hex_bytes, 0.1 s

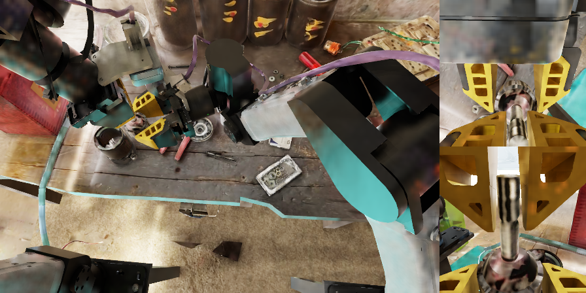R -161 406 220, -93 1 -37, -37 2 93, 40. L -163 355 221, 30 95 10, 40 -3 -92, 10. Camera 547, -4 92 40, 100 5 0

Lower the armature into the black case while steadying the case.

7387DE7FE8077C38D3FFF84B7ED7BE82B866820FFF
